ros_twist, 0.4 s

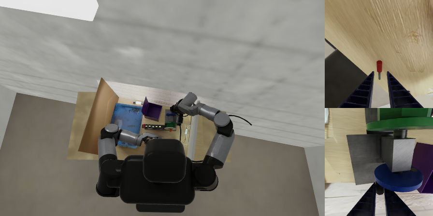R 433 -112 90, 0 17 -99, 2 99 17, 17. L 132 -8 48, -7 -10 -99, 82 -57 0, 27. Camera 66 -12 1362, 30 0 -95, 2 -100 1

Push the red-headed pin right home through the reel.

right_twist: {linear: {x: 0.000, y: 0.000, z: 0.000}, angular: {x: 0.00, y: 0.00, z: 0.00}}
right_gripper: {position: 0.000}
left_twist: {linear: {x: -0.003, y: -0.004, z: -0.003}, angular: {x: 0.00, y: -0.01, z: 0.00}}
left_gripper: {position: 0.028}
